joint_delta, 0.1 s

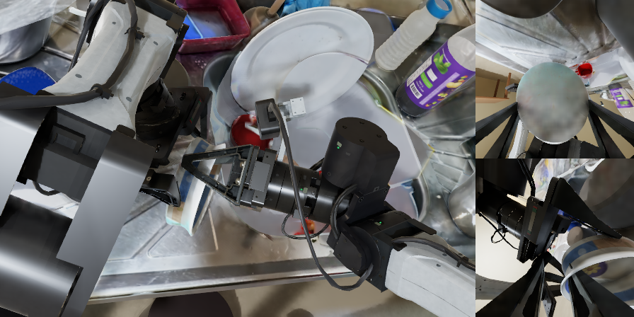R joints 14 66 26 14 -45 43, 273 -41 162, 44 84 -31, 28 -46 -85, 35. L joints -27 114 92 -66 41 -85, 292 -43 122, -28 -60 -75, 86 -51 9, 98. Camera 2 203 695, 42 -45 -79, -21 -89 40

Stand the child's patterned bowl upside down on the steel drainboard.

R478483503393486473501 L508501501496492496459
